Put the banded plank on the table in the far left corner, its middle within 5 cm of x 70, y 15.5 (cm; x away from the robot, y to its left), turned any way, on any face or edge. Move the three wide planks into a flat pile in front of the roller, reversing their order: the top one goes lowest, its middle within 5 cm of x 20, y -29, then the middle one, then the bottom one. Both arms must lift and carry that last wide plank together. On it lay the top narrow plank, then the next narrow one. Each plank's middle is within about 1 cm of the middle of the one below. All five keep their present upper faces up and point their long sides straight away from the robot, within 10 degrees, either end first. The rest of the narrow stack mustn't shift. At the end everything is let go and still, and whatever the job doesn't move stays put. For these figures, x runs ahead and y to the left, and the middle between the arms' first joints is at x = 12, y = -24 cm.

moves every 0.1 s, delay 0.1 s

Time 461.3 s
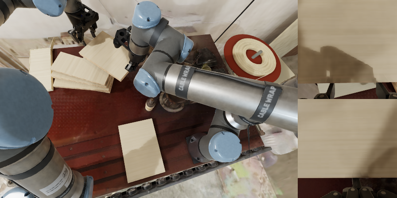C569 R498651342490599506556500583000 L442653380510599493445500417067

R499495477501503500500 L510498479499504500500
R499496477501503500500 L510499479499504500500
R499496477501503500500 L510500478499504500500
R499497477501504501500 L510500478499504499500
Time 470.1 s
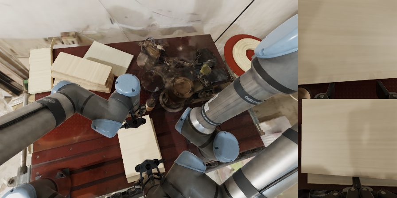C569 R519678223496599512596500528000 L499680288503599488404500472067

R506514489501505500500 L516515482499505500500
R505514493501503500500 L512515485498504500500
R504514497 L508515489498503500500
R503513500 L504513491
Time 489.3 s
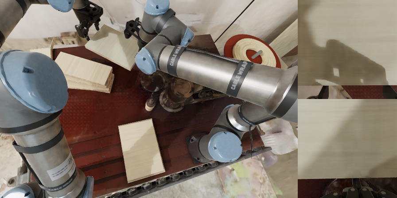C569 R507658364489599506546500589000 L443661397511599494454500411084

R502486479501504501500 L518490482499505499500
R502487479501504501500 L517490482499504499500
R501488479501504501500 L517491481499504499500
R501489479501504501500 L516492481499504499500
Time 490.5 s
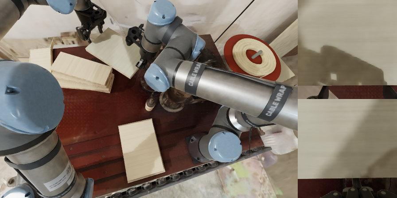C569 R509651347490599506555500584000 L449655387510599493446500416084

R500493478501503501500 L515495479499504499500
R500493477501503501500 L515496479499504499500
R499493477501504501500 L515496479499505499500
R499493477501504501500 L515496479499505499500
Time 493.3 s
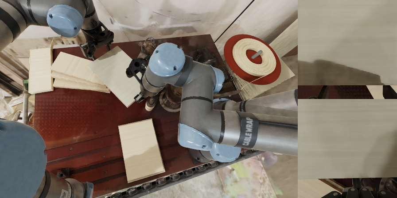C569 R511647306491599508571500570000 L461651358509599491429500429084

R500499477501504500500 L513501477499504499500
R500498478501504500500 L513501477499504500500
R500499478501504500500 L513501477499504500500
R500499478501504501500 L513501477499504500500
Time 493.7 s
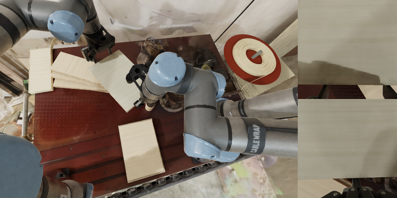C569 R512647300492599509573500568000 L462651353508599491427500431084

R500500478501504501500 L513501477499504499500
R500500478501503501500 L513502477499504499500
R500500478501503501500 L513502477499504499500
R500500478501503501500 L513502477499504499500
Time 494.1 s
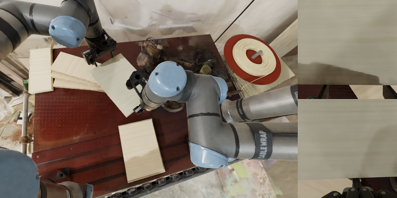C569 R512648294492599509575500566000 L464652349508599490425499434084

R500500478501504501500 L513502477499504499500
R500500478501504501500 L513502477499504499500
R500501478501504500500 L513502477500504499500
R500501478501504500500 L513502477500504499500
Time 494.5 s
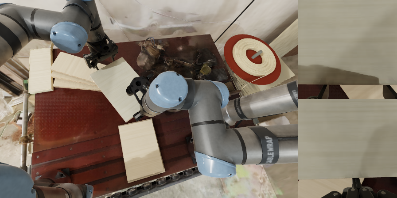C569 R512648288492599509577500563000 L466652344508599490423499436084

R500501478501504500500 L513502477500504499500
R500501479501504501500 L513503476499504499500
R500502479501504501500 L513503476499505500500
R500502479501504501500 L513503476499505500500
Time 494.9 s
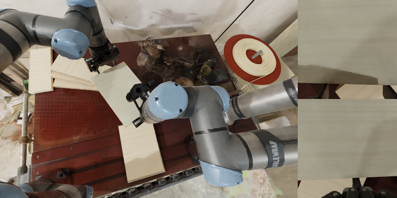C569 R512648282493599509579500561000 L468652340508599490421500438084

R500502478501504501500 L513503476499505500500
R500502480501504501500 L512503477499504500500
R501502480501504500500 L512504476499504499500
R501503480501504500500 L512504476499504499500
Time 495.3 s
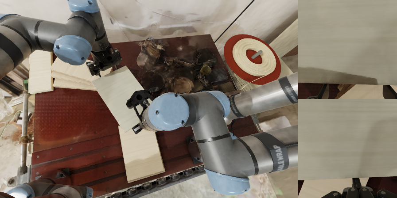C569 R512649277493599509581501558000 L470653336507599490419500441084

R501503479501504500500 L513504476499504499500
R501503479502504500500 L513504476499504499500
R501503479502504500500 L513504476499504499500
R501503479502504501500 L513505476499504500500
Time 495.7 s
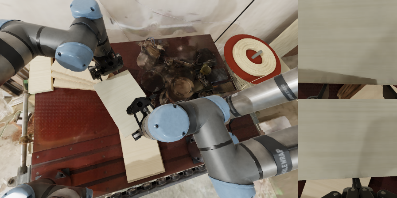C569 R513650271493599509583500556000 L472654331507599490417500444084

R501504479501504501500 L513505476499505500500
R501504480501504501500 L513505477499504500500
R501504480501504501500 L513505476499504500500
R501504480501504500500 L513505476499504499500
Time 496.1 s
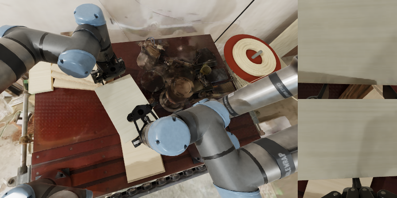C569 R513651265493599510585500553000 L475654326506599489416500446084

R501505480501504500500 L513505476499504499500
R501505480501504500500 L513505476499505499500
R501505480501504500500 L514506476499505499500
R501506479502504500500 L514506475499505499500
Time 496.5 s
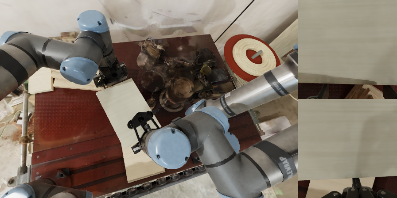C569 R513652259494599510586500550000 L477655322506599489414500449084

R502506479502504500500 L514506475499505500500
R502506480502504500500 L513506475499504500500
R502506481502504501500 L513506476499504500500
R502507481501504501500 L513507476499504500500
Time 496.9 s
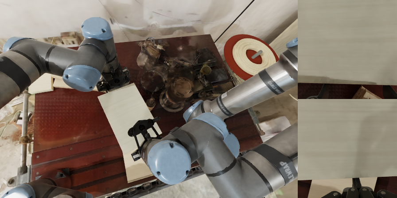C569 R514653253494599510588500547000 L480657317506599489412500452084

R502507481501504501500 L513508476499504500500
R501508480501504501500 L513508476499505500500
R501508480501505500500 L513508475499505500500
R501508480501505500500 L514508475499505499500
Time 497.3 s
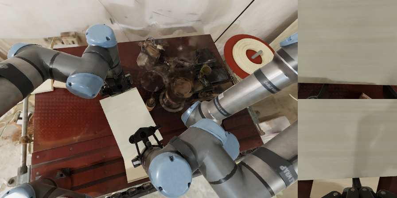C569 R514654248494599511590500545000 L482658313505599489411500455084

R502508480501505500500 L514508475499505499500
R502508481501504500500 L514508475499505499500
R503509481501504500500 L514509475499505500500
R503509481501504500500 L514509475499505500500
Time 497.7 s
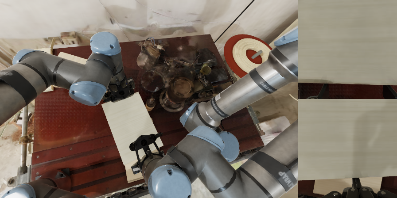C569 R515656242495599511591500541000 L485660308505599489409500458084

R503510481502504500500 L514510475498505500500
R503511481502504500500 L514511475498504500500
R503511481502505500500 L514511475498504500500
R503511482501505500500 L515511475499504500500
